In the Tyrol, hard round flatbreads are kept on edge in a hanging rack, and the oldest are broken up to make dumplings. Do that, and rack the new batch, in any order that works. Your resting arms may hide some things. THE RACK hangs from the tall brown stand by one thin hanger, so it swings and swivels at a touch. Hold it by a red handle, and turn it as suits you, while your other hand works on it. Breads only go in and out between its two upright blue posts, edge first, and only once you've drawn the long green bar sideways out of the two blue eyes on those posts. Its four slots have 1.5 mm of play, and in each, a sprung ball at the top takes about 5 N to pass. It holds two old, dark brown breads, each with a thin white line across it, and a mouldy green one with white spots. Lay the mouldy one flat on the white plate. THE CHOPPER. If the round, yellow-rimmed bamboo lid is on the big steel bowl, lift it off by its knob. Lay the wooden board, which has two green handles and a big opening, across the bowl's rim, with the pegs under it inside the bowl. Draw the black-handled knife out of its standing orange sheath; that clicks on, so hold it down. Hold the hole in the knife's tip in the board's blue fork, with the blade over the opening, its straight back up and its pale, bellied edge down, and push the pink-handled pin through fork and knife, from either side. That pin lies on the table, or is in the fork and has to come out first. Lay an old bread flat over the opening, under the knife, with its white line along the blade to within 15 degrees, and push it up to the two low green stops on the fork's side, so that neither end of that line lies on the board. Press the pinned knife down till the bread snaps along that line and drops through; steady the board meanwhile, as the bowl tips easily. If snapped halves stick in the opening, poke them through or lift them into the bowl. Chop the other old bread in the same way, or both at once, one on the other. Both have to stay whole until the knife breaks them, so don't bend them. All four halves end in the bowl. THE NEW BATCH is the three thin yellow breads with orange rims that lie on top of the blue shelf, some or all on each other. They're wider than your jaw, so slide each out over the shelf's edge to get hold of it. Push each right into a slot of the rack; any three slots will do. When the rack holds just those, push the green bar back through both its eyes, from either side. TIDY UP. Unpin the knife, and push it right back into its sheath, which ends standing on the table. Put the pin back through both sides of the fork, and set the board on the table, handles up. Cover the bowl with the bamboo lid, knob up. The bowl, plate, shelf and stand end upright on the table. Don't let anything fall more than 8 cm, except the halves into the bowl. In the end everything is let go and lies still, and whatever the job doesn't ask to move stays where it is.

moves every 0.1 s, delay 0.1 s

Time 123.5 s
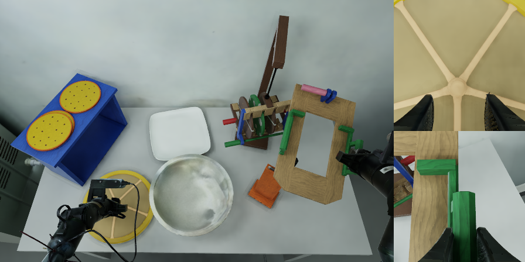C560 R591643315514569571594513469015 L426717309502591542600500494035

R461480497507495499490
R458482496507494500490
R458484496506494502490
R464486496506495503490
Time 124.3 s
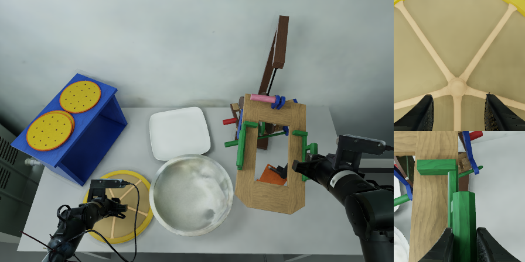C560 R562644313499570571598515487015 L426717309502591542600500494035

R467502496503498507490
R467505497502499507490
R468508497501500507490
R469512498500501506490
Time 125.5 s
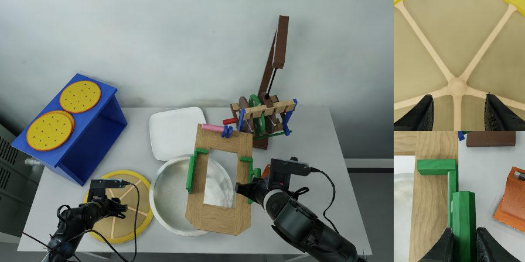C560 R534665307494579562597519486015 L426717309502591542600500494035

R472520500501506503490
R477513501501504504490
R478515502502504503490
R475517503502505503490
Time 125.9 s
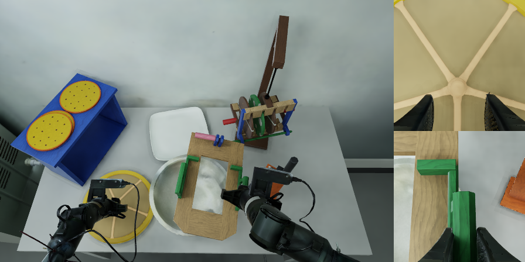C560 R528674305498581559597517480015 L426717309502591542600500494035

R471523502502506503490
R476516503502504503490
R478517504502505502490
R478520506502506501490
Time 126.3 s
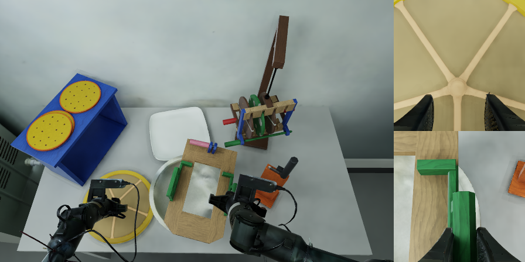C560 R521684304503582557596514475015 L426717309502591542600500494035

R478523507502507501490
R480520507502506501490
R484515508503505501490
R487511509504504501490
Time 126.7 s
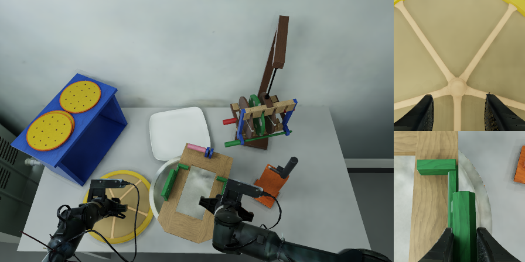C560 R516693304510583554594510467015 L426717309502591542600500494035

R489508509504504501490
R490505509504503501490
R491503509503503501490
R491500508503502501490
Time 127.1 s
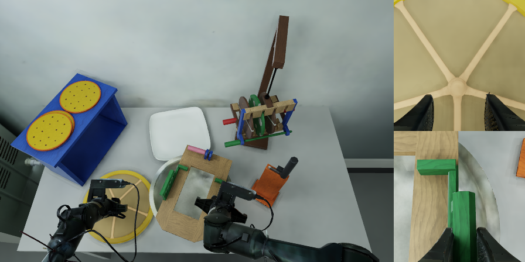C560 R515699305515583554593507464015 L426717309502591542600500494035

R491498509504502502490
R490497509504502503490
R490497509504502503490
R490495509504501503490
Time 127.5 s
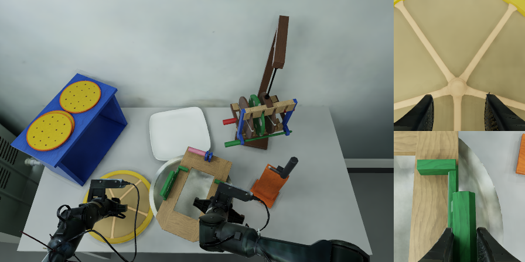C560 R514702305517583553592505462015 L426717309502591542600500494035

R491492508504500503490
R491490508504500504490
R492489508504500504490
R492489508504500504490
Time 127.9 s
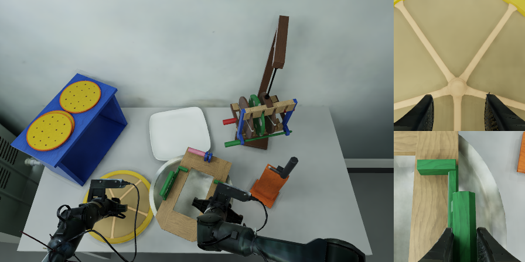C560 R513702305517583553592505462015 L426717309502591542600500494035

R493489508504500504490
R494491506504500503490
R497494504502500502490
R499497502
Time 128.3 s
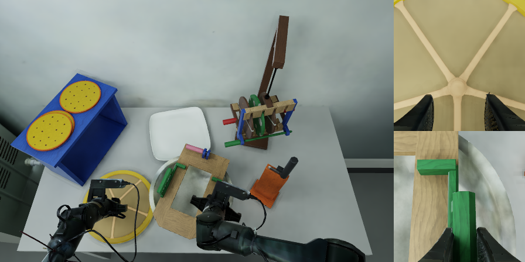C560 R512700307516582556592508462015 L426717309502591542600500494035

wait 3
R499502500500499497490
R498506500500499494490
R498506500500499495490
R501505499499499495490
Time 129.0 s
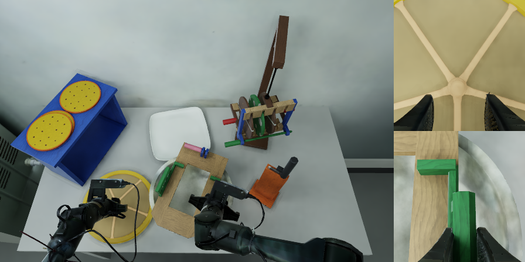C560 R510701308516581556593507463015 L426717309502591542600500494035

R503503499499500496490
R503504500499500496490
R503508500499500495490
R504509500499500495490
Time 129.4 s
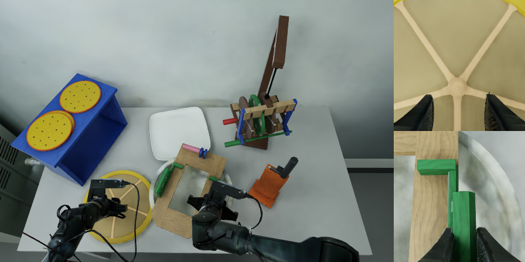C560 R510702308517581556593506463015 L426717309502591542600500494035

R504509500498500495490
R503510500498500494490
R503509499499500495490
R503506499499500496490
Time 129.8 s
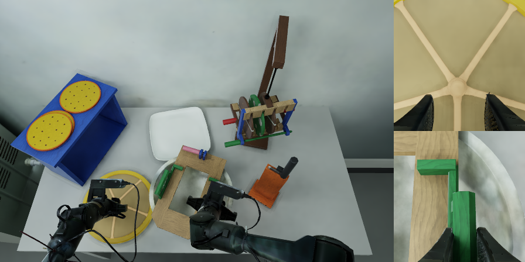C560 R510704308519581555593503464015 L426717309502591542600500494035

R504504499499501497490
R504503499499501497490
R504503499499501497490
R504502499
R504502499
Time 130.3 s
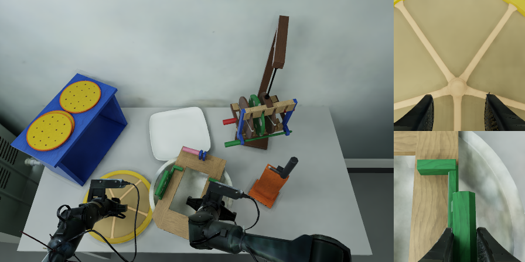C560 R510705308520581555593501463015 L426717309502591542600500494035

R503501499
hold
hold
hold
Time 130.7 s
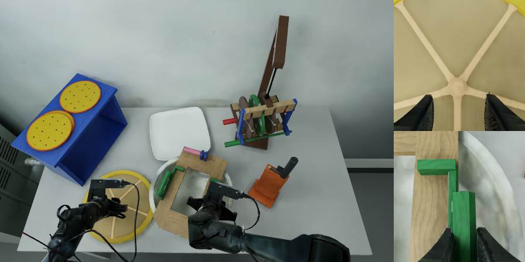C560 R511705308521581554593500463015 L426717309502591542600500494035

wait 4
R500500500500500500528 L510494510501505499500
R500500500500500500528 L520489520502510498500
R500501500500500500521 L518489518502510498500
R502496494501500502500 L523486521503511497500
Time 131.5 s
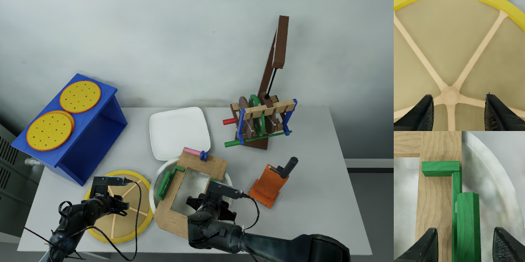C560 R510704308521581554593501463041 L429715313506590543599500487035

R502489489502500505500 L527485523503513497500
R503484484503500507500 L532482527503515497500
R507480487502501508500 L534482528504516497500
R510477492501502509500 L535482527504516496500
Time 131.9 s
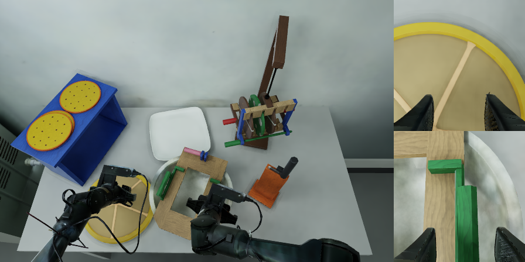C560 R509698304514581557592511463041 L437711321514588545596498474035

R511476495501502510500 L535482527504516496500
R516474503500503510500 L536482525504516496500
R520474511498505511500 L536482524504516496500
R522473517497505511500 L536482523503516496500
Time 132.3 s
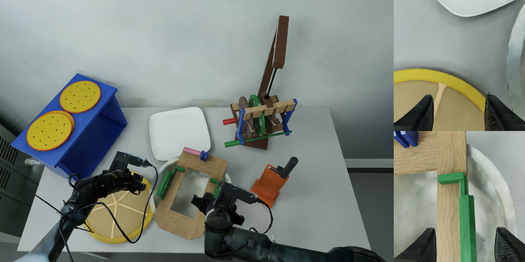C560 R513688305505581559588524460041 L447706330525585546591496458035

R513480513498503508500 L527487515502512497500
R510479514499502508500 L528487513502512497500
R512477517499503510500 L530487514503513497500
R516472522499504512500 L536484517504515496500
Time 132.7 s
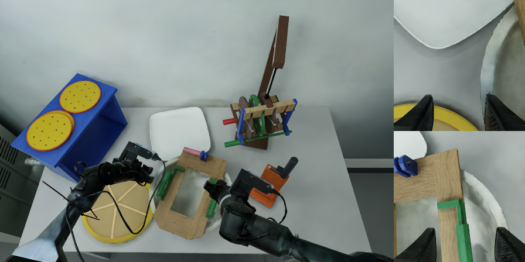C560 R520680310502582557583531453041 L456703336533583544584495446035

R510479516500502509500 L528487512503512497500
R510479516500502509500 L528487510503512496500
R512478519500504510500 L531487510503513496500
R516473524501506512500 L537485512504515495500
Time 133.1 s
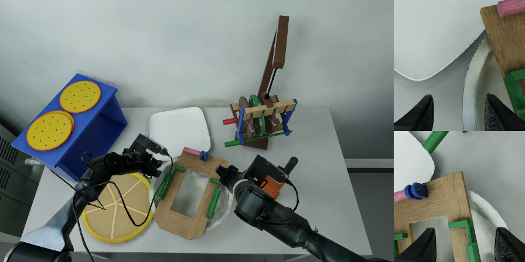C560 R525673316497582557576539448041 L464700340541581543577495436035

R510479517501503509500 L529487508503512496500
R511480518501504509500 L530487506503513495500
R514480522501506509500 L533486505503514495500
R519476527502508511500 L539485506504516494500
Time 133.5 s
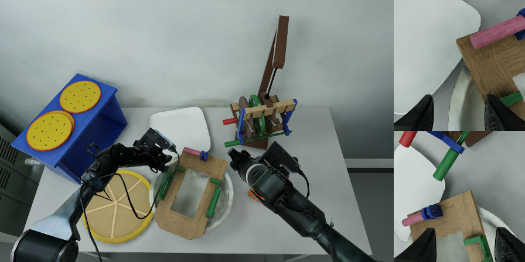C560 R531665323494581559566547442041 L473697344549578540568495427035

R512484520502505508500 L530488503503512496500
R512487522501505507500 L531488502503512495500
R515487526501506508500 L534487502504513495500
R520484531501508510500 L540485503504515493500
